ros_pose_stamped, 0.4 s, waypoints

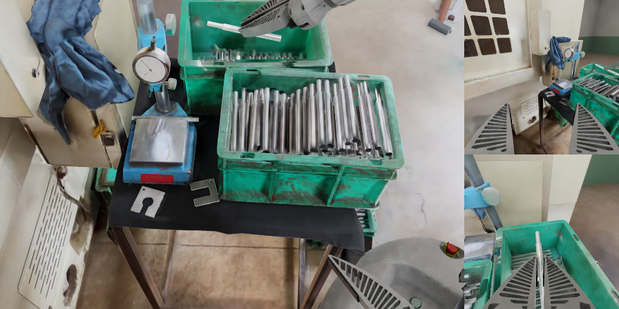R 712 -77 163, 68 31 -67, 43 -90 2, 11. L 324 306 228, 93 1 -37, 1 -100 0, 119. Camera 298 469 765, 35 -42 -84, -77 -64 0
right_pose: {position: {x: 0.7119, y: -0.0765, z: 0.1630}, orientation: {x: -0.889, y: -0.204, z: -0.401, w: 0.081}}
right_gripper: {position: 0.0112}
left_pose: {position: {x: 0.3240, y: 0.3059, z: 0.2276}, orientation: {x: -0.827, y: -0.004, z: -0.563, w: 0.003}}
left_gripper: {position: 0.1187}

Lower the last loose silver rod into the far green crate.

right_pose: {position: {x: 0.7222, y: -0.0849, z: 0.1174}, orientation: {x: -0.908, y: -0.208, z: -0.355, w: 0.076}}
right_gripper: {position: 0.0000}
left_pose: {position: {x: 0.3240, y: 0.3057, z: 0.2275}, orientation: {x: -0.827, y: -0.004, z: -0.563, w: 0.003}}
